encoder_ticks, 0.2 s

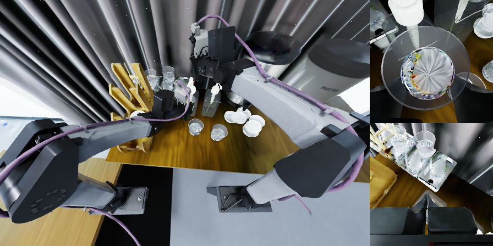R joints 23 104 97 -16 -7 -3, 496 -48 288, 80 46 -39, 50 -87 1, 0. L joints -34 101 58 22 5 2, 408 -23 141, 71 -60 -37, -64 -76 1, 70. Camera 54 -10 586, 51 -1 -86, -1 -100 0
2307,3235,3153,1869,1972,2014,0,1656,3202,2711,2293,2110,2066,70

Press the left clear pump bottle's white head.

2307,3255,3115,1853,1975,2013,0,1656,3202,2711,2293,2110,2066,52
